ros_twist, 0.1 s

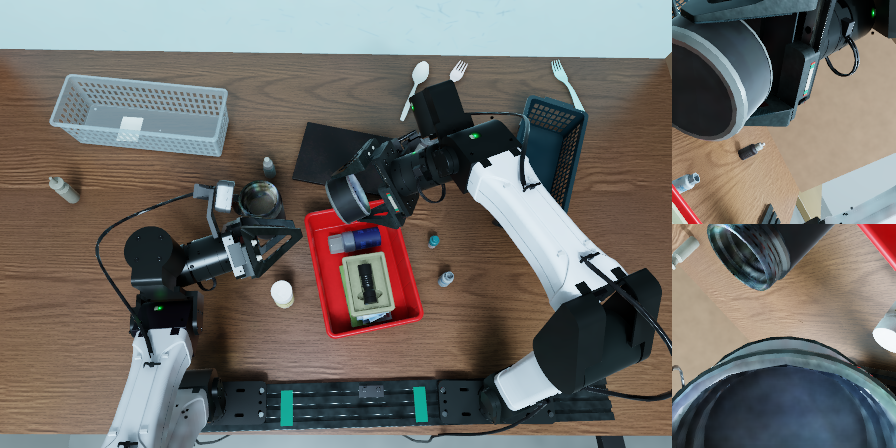R 306 6 225, -5 79 -61, -62 -51 -60, 79. L 232 100 265, 33 -94 -1, -47 -17 87, 92. Camera 4 45 891, 36 -2 -93, -1 -100 2

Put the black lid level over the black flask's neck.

right_twist: {linear: {x: -0.079, y: -0.014, z: 0.041}, angular: {x: 0.57, y: 0.60, z: -0.14}}
right_gripper: {position: 0.068}
left_twist: {linear: {x: 0.015, y: -0.027, z: 0.020}, angular: {x: 0.08, y: -0.29, z: 0.08}}
left_gripper: {position: 0.092}
